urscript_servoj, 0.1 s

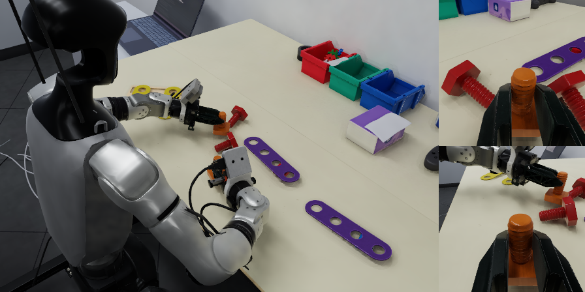R joints -26 -43 40 11 42 -15 46, 270 -22 59, 23 97 -11, 97 -23 -1, 19. L joints -31 37 -19 26 -36 1 -35, 393 126 52, 71 -67 -21, -68 -73 2, 19. Camera -188 -595 708, 49 61 -63, 78 -63 0
servoj([-0.4516, -0.7450, 0.7031, 0.1884, 0.7317, -0.2655, 0.8071]) # right
rq_move(197) # right
servoj([-0.5446, 0.6417, -0.3243, 0.4555, -0.6262, 0.0175, -0.6174]) # left
rq_move(197) # left

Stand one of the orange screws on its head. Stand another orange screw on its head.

servoj([-0.4871, -0.6620, 0.7161, 0.2957, 0.6991, -0.2987, 0.8218]) # right
rq_move(255) # right
servoj([-0.4802, 0.7399, -0.2900, 0.2819, -0.6874, 0.0759, -0.6564]) # left
rq_move(255) # left
